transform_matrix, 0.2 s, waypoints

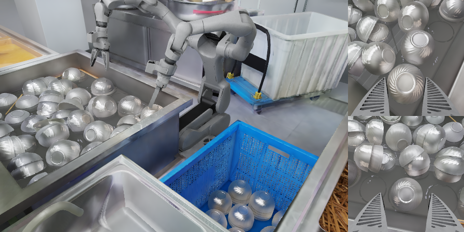R 541 -446 832, 30 5 -95, 17 -99 0, 118. L 542 21 781, 23 -31 -92, -82 -57 -1, 96. Camera 1341 890 1484, -61 -55 -56, -67 74 0
right matrix: 0.940 0.168 0.296 0.541 0.159 -0.986 0.053 -0.446 0.300 -0.003 -0.954 0.832; gripper: 0.118
left matrix: 0.522 -0.822 0.228 0.542 -0.761 -0.570 -0.311 0.021 0.386 -0.011 -0.923 0.781; gripper: 0.096

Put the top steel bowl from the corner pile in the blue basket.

right matrix: 0.941 0.167 0.295 0.541 0.158 -0.986 0.053 -0.447 0.300 -0.004 -0.954 0.832; gripper: 0.120
left matrix: 0.526 -0.821 0.220 0.542 -0.760 -0.570 -0.311 0.021 0.381 -0.004 -0.925 0.768; gripper: 0.085
